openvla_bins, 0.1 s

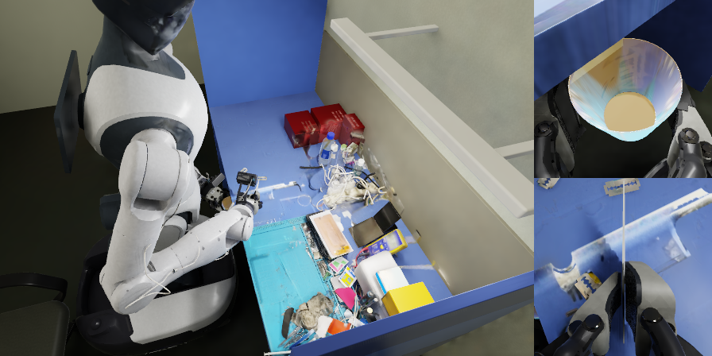R -48 70 1109, 20 -32 93, 97 18 -15, 2. L -146 123 1217, 83 51 -22, -54 64 -55, 68. Camera 935, 0 -65 -76

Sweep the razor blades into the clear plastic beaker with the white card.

123 127 129 128 128 128 0 128 128 128 128 128 128 105
